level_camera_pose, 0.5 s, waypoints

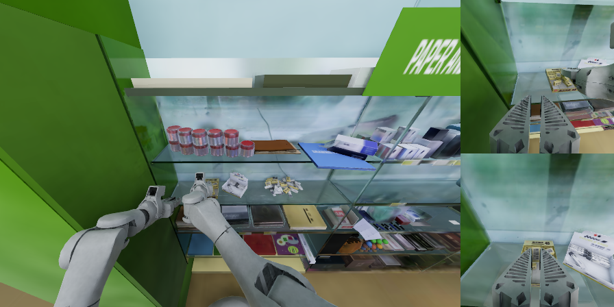R -147 546 587, -5 49 87, 100 0 6, 20. L -280 540 461, 8 59 81, 100 0 -10, 25. Base. Camera 638, 0 50 87, 100 0 0
R463636397495549587600500506020 L430635365508559581600500490025 B500500500

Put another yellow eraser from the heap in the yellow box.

R453645408494555583600500507014 L430635365507559581600500491025
